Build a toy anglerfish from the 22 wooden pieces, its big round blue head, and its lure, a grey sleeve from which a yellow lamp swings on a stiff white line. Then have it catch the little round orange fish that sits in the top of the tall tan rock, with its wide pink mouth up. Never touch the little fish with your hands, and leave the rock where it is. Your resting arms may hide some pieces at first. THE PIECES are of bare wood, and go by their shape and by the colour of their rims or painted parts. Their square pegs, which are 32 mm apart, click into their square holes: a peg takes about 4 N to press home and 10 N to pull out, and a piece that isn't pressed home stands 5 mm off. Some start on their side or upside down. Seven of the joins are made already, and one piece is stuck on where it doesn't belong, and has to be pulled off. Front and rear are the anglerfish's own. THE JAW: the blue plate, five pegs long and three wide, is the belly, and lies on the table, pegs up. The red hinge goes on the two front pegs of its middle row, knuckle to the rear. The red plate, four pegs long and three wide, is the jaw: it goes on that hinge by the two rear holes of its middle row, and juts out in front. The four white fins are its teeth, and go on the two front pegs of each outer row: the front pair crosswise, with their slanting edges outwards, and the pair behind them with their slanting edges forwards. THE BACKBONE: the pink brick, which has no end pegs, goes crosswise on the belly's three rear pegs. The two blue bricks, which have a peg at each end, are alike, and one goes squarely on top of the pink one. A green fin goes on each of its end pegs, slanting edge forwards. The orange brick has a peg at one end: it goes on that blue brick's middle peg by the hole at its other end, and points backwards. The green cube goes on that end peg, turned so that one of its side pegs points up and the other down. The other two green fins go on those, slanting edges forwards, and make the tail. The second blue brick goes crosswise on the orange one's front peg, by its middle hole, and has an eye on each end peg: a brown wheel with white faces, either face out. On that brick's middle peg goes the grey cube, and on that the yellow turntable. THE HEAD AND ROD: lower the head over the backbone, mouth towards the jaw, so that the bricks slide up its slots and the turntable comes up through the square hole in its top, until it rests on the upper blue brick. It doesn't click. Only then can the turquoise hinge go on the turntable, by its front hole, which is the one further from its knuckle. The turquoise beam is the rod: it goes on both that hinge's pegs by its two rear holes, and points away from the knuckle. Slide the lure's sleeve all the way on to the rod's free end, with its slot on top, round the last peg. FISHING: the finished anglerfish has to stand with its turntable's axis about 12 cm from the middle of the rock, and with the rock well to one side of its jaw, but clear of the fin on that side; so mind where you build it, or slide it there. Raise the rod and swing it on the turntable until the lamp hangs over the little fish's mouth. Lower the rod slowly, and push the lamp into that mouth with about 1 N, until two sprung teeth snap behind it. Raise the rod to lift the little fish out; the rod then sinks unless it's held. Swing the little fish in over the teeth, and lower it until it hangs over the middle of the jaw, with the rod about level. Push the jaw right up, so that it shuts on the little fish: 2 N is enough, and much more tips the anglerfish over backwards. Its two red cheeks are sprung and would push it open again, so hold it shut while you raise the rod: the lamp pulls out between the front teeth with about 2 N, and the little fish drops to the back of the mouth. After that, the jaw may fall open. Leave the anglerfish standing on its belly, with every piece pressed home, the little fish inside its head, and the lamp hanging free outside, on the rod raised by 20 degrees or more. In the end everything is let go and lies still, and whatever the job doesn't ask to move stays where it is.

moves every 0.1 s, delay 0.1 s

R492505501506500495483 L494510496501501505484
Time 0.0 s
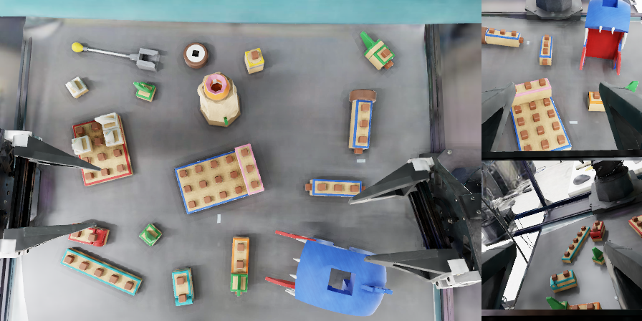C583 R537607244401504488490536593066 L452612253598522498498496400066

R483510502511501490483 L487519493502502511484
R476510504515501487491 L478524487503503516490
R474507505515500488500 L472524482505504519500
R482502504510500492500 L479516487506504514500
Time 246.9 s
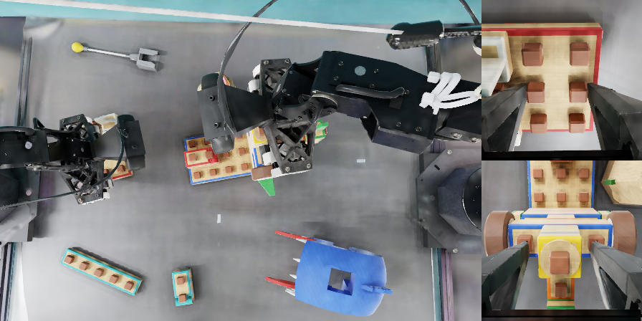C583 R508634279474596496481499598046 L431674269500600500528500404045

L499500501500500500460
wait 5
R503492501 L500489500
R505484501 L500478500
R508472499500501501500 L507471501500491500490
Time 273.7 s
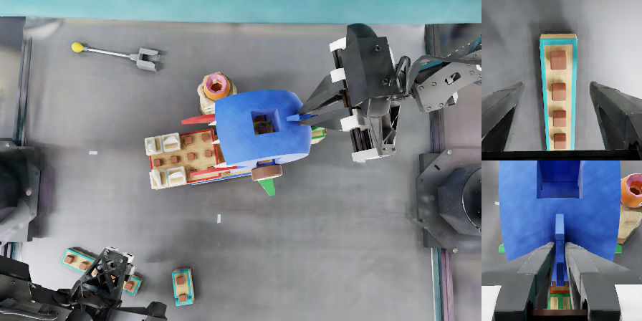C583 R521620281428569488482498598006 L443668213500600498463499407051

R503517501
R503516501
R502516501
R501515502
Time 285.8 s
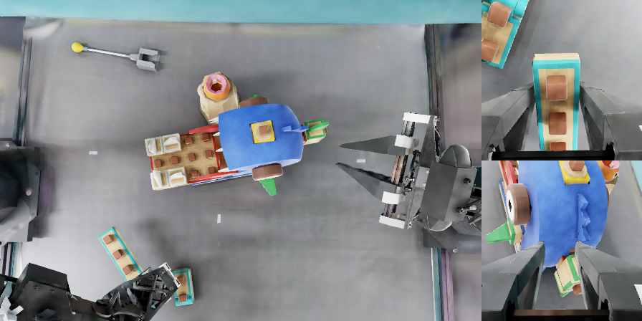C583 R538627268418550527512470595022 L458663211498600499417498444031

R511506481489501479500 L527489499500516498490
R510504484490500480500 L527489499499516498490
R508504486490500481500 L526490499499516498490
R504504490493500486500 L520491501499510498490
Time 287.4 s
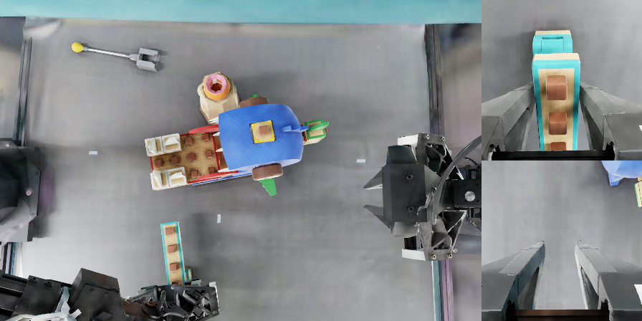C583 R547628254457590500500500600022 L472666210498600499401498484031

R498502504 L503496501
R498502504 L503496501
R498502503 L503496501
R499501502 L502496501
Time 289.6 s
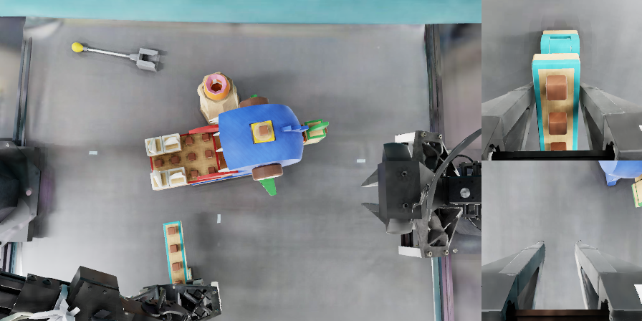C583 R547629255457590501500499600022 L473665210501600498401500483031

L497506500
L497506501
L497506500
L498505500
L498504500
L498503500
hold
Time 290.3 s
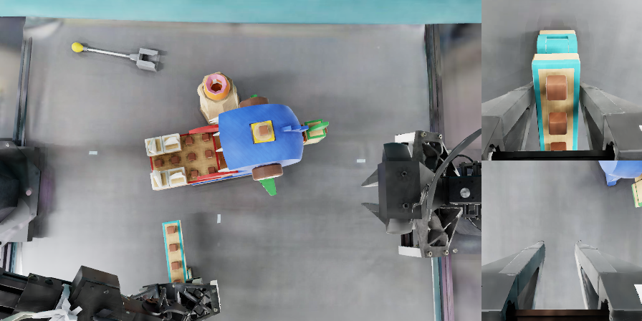C583 R547629255457590501500499600022 L472666210500600498401499483031

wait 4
L500500499
L500501499
hold
L500502500
L500502500
L500503500
L500503500
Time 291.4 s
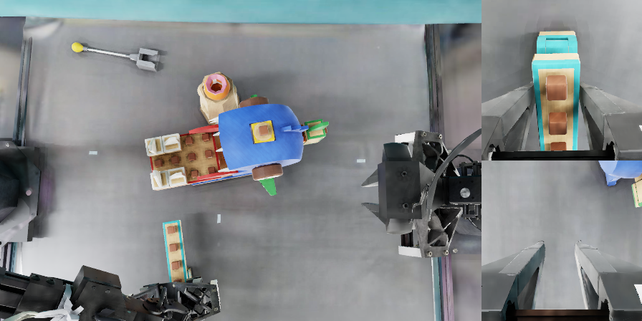C583 R547629255457590501500499600022 L472667210500600498401499483031

L500503500
L500503500
L499503500
hold
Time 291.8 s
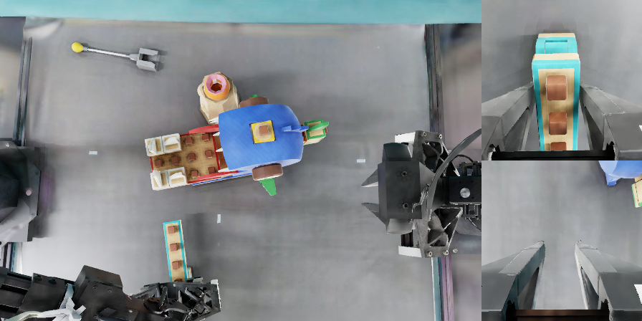C583 R547629255457590501500499600022 L473668210500600498401499483031

hold
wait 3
L498505500
L497508501501500502490
L495513502501500503490
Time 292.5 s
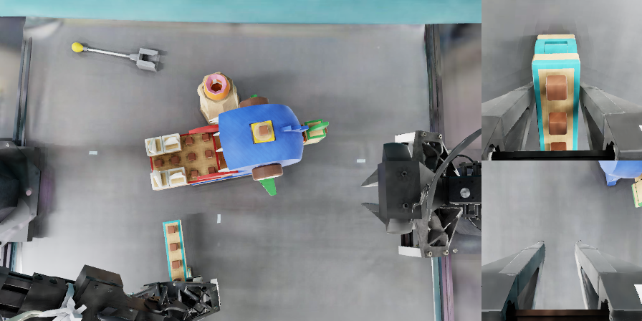C583 R547629255457590501500499600022 L472669210499600498401499483031

L492517502502500504490
L493515502502500504490
L493513502501500504490
L492514502502500504490
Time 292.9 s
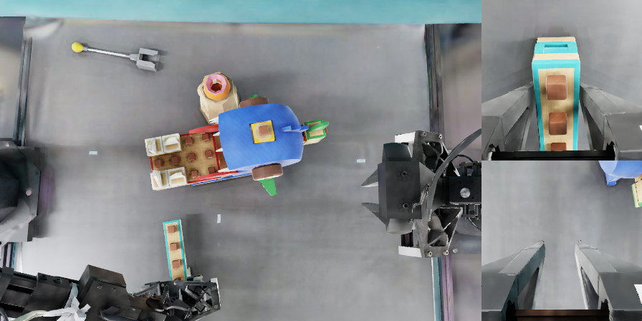C583 R547629255457590501500499600022 L472670210499600499401499483031

L492514502502500504490
L492514502502500504490
L497505500500500501490
L503497498499500498490
L502498498
L501499499
L501499499
L501499499
hold
L506499501500498500490
L510499504500496500490
L520499508500491499490
L527498512499488499490
L525498513500490499490
L523498514500491499490
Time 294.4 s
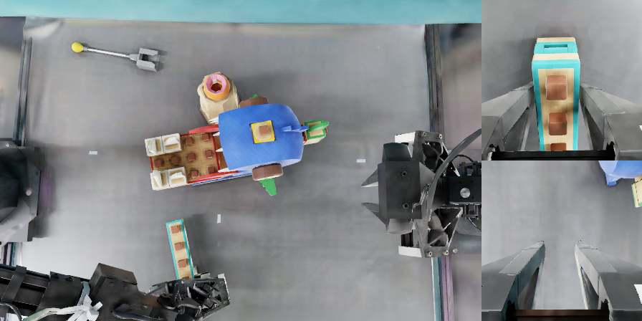C583 R547629255457590501500499600022 L477670211499600498403498475031

L521498513500492499490
L520498512500492499490
L517498511500493499490
L515498510500494499490
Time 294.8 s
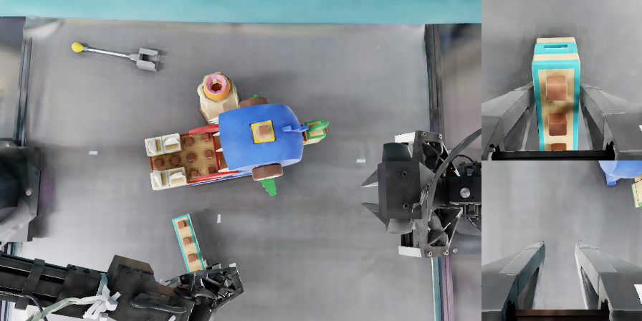C583 R547629255457590501500499600022 L482671214499600498406498466031

L513498508500496499490
L512498509500496499490
L513499509500495499490
L513499510500495499490
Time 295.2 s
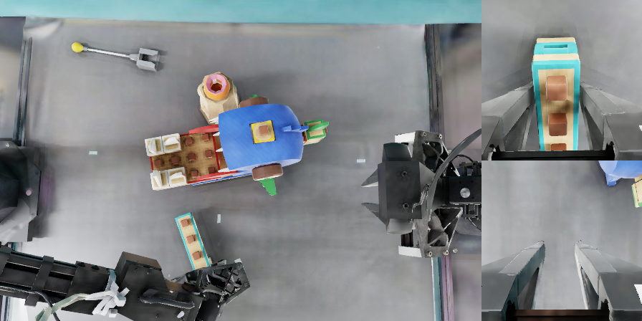C583 R547629255457590501500499600022 L484671215499600498407498463031

L512499509501496499490
L510499509501497499490
L507499507
L506499507
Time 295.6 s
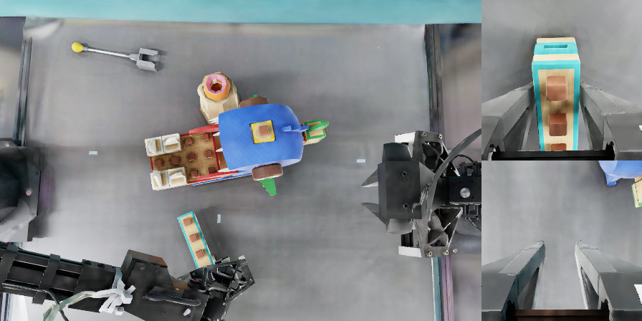C583 R547629255457590501500499600022 L486671216499600498408498460031

L506499507
L506499506
L506499506
L505499506
L503500504
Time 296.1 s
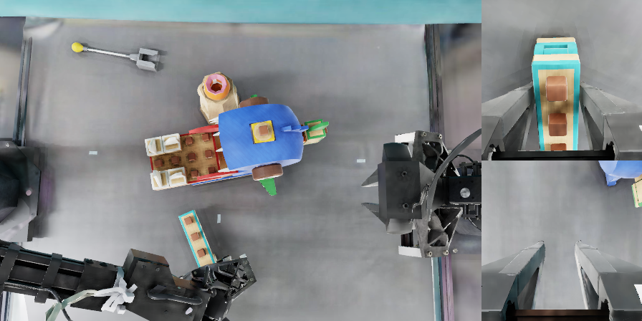C583 R547629255457590501500499600022 L487671217499600498409499459031

L503499503
L502499503
L502499502
hold
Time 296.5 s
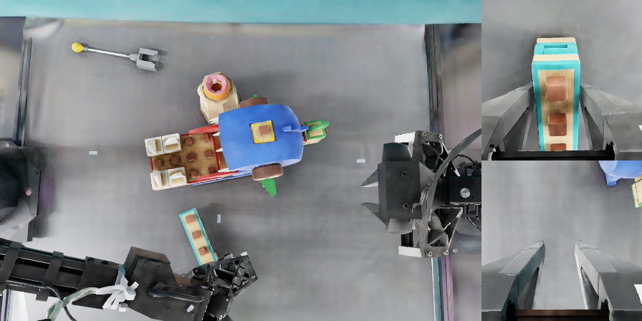C583 R547629255457590501500499600022 L487671217499600499409499459031

hold
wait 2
L500499499500500500518
L500499499500500500518
L500499499499500499516
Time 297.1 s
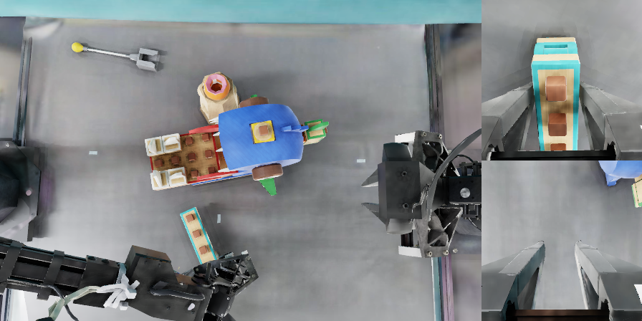C583 R547629255457590501500499600022 L488671218499600499409499459039

L499499498
L499499496
L498499497
L498499497
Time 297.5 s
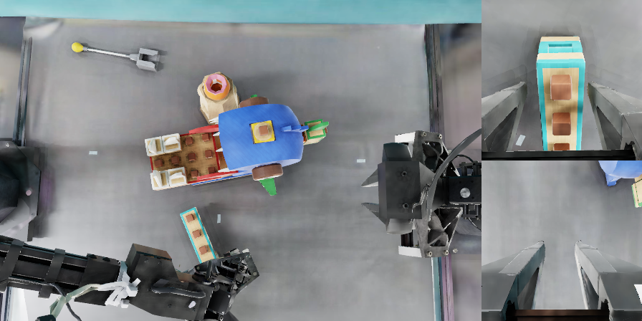C583 R547629255457590501500499600022 L488671218500600499409499458047

R496502498500502500527 L498487499
R492503495500504499527 L498476499
R489504493499505499515 L500462500501500495500
R487503490499504500500 L503453500501500490500
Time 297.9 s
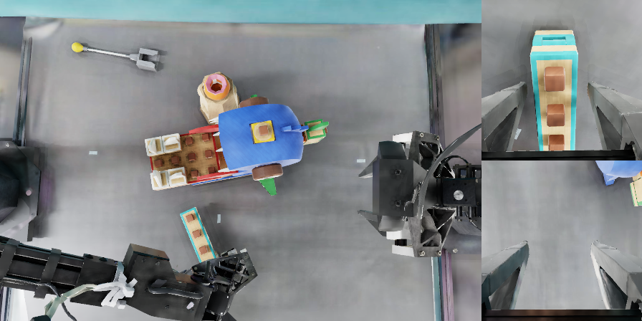C583 R546629255458591502504499600047 L487669219498600499409498458047

R491502492 L503462499501500490500
R489502491500503500500 L500465501501500487508
R486503490500505500500 L498463503501499483508
R489503491500504500500 L499468502501500485505
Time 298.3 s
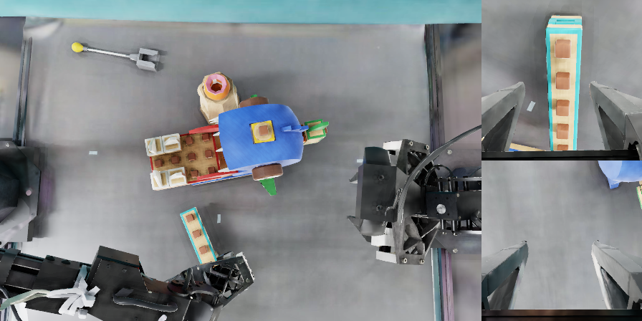C583 R542631253459591504511500599048 L488655220512599500410511457052

R487502490500504500500 L499467502501500484500
R484503488499506500500 L498464503500500482500
R487502489500504500500 L499471502500500485500
R486502489500504500500 L498469504500500484500
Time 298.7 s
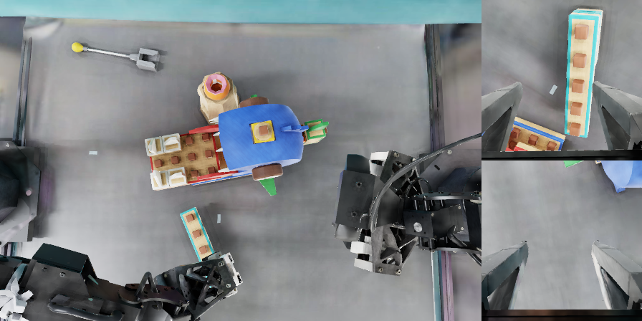C583 R538633250461592507518500598048 L487645221528596502414526456055

R484502489499506500500 L496467507499499483500
R487501490500505500500 L497471506499500486500
R487500489500504500500 L495473512499499485500
R485500489500505500500 L492475519499497484500
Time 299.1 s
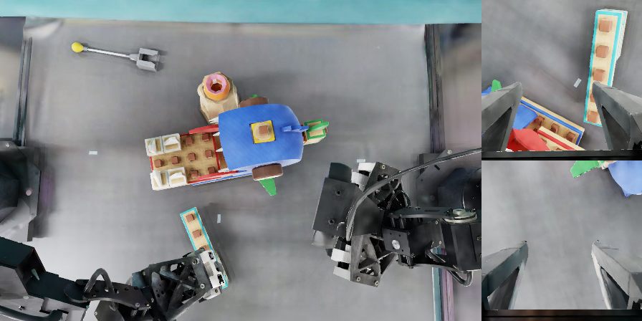C583 R533634247463592509526501597048 L486634224547588501421543455055

R487500490500505500500 L493477519499497486500
R488500489500505500500 L490484526500496487500
R487500490500505500500 L488491533500495488500
R486499489499505500500 L486493538500494487500
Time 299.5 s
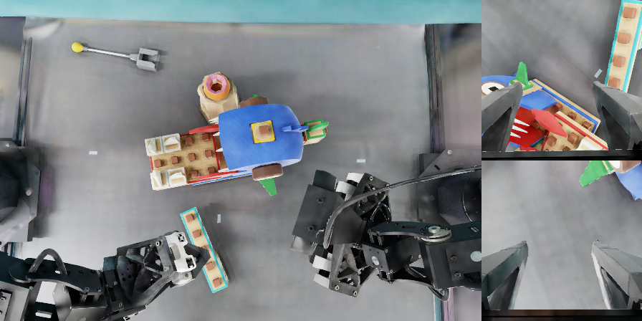C583 R529635245464593511533501595048 L483627229560580502430553453055

R487499489499505500500 L485497539500494487500
R487499489500505500500 L484500539500493488500
R487499489500505500500 L484502539500493489500
R491498492500503500500 L490503527501496493500
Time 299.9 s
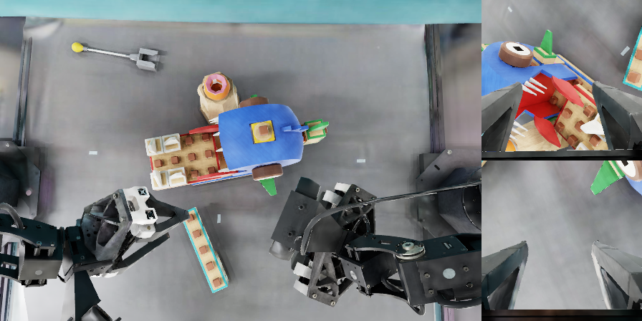C583 R523636241466593514541502591048 L476624244573568508445564447055

R491498492500503500500 L490504527501496493500
R489497491500504500500 L488505531500494492500
R488498489500505500500 L485504537499492491500
R492497491500503501500 L490505527500495494500
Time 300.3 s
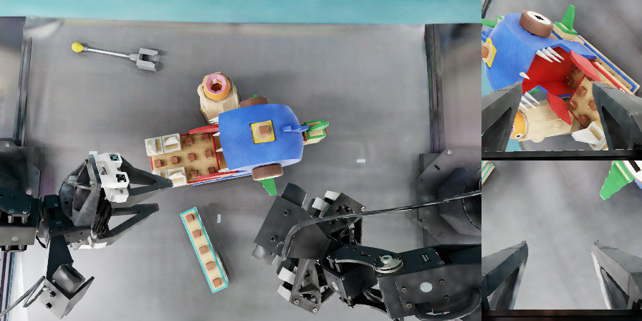C583 R520637240468594515545501589048 L471623253578561512455569444055

R492497491500503501500 L490506527500495495500
R490497491500504500500 L488506530500493494500
R488498490500505500500 L485506538499491492500
R491497492500503500500 L489506527500494495500
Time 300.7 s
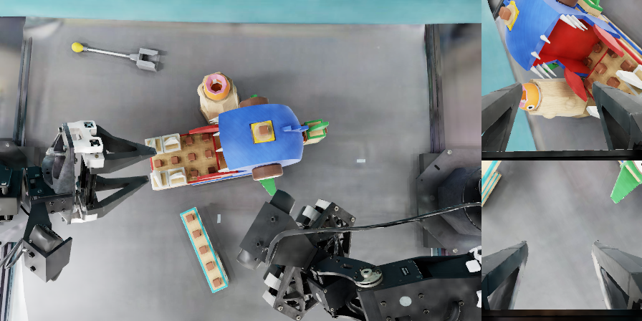C583 R516637237470594517551501586048 L465623265583551520469574440055

R492497491500504500500 L489507527500494496500
R490496491500505501500 L487508530499493496500
R489497490500505500500 L485507538499490494500
R492496492 L489507528499493496500
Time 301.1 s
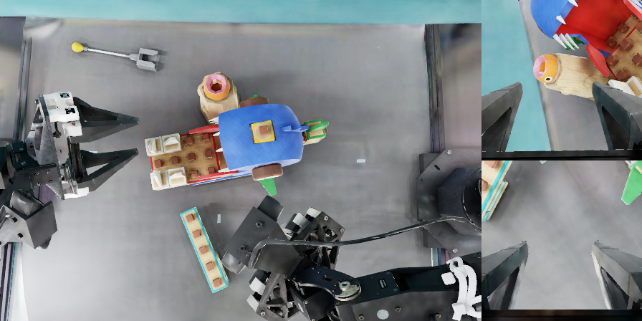C583 R512638235472594518557501582048 L460622275586544527481576438055

R492496492500503501500 L489508526499493497500
R490497490499505501500 L488508529499492497500
R488497488499505501500 L484509538498490497500
R493496491500503501500 L489509528498492498500
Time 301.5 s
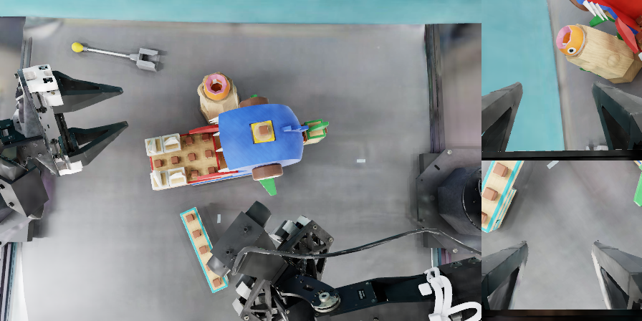C583 R509639233474595519561501579048 L456622284586538534490577437055

R493496491500503501500 L489508528497493498500
R491497491500505500500 L488509530496493498500
R488498489500505500500 L484509539496490498500
R492496491500503501500 L488510529497493500500
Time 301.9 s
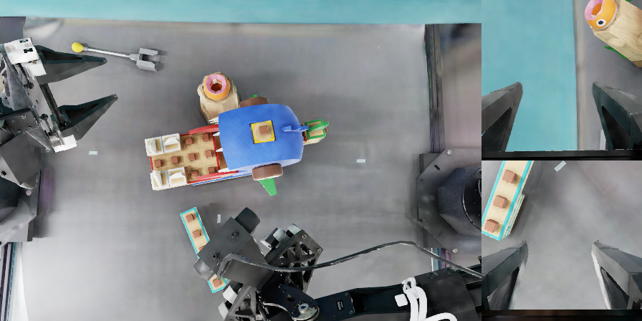C583 R505640230476595520567501575048 L450621296584533544503577436055

R493496491500503501500 L489512527495494500500
R492497490500505501500 L488511530494494499500
R490498490500506501500 L483511539494491498500
R493497492500503501500 L488509530495494499500
